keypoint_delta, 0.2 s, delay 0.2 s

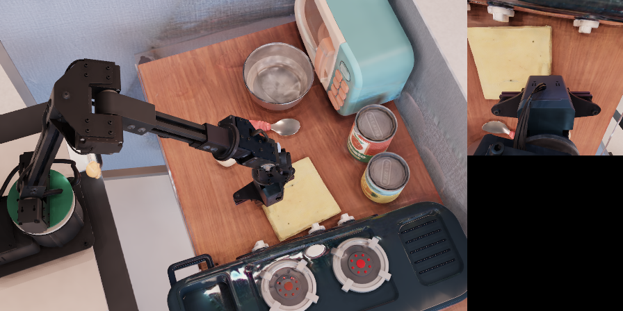R 48 976 355, 3 100 0, -90 2 -43, 9. Camera 996, 0 92 40, 100 0 0

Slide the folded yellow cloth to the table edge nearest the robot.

R440494500492500495506499507
